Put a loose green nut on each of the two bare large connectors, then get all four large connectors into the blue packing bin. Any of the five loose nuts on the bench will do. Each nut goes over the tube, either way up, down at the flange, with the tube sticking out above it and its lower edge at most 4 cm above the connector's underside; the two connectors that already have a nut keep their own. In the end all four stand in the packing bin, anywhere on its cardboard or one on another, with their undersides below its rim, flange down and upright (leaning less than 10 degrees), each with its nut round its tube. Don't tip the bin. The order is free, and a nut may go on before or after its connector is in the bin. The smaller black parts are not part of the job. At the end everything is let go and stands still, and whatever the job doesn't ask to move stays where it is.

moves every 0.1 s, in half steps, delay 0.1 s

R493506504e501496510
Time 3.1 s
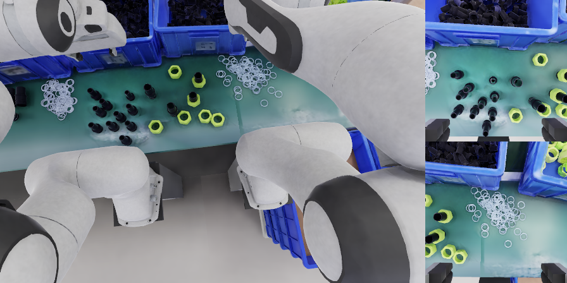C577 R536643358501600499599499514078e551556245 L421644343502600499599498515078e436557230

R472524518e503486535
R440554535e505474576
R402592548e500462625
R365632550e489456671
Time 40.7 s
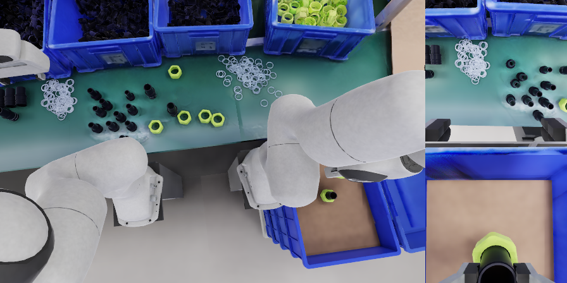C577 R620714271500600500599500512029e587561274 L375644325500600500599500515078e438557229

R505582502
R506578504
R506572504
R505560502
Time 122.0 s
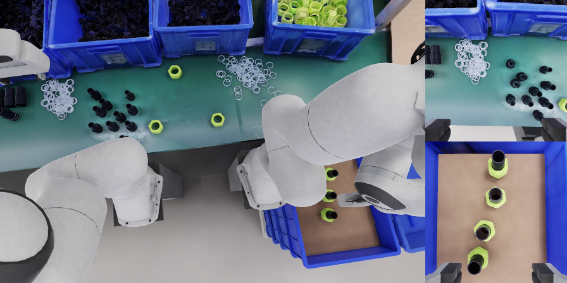C577 R623701250500600500599500512062e571554272 L375644325500600500599500515078e438557229

done
